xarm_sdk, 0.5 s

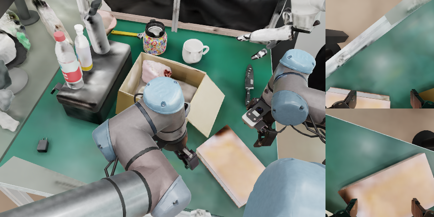R 498 -343 141, -5 11 -99, -100 -8 4, 88. L 402 -90 190, 11 -18 -98, 77 64 -3, 87. Camera 20 -13 888, 62 -5 -78, -3 -100 3
right.set_servo_cartesian([498.1, -342.9, 141.5, 177.5, 6.4, -85.6])
right.set_gripper_position(850)
left.set_servo_cartesian([401.6, -89.8, 190.3, -178.4, 11.9, 130.0])
left.set_gripper_position(847)

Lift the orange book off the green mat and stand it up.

right.set_servo_cartesian([508.6, -353.0, 119.9, 176.9, 8.6, -78.5])
left.set_servo_cartesian([405.0, -119.9, 163.1, -178.2, 12.0, 125.9])
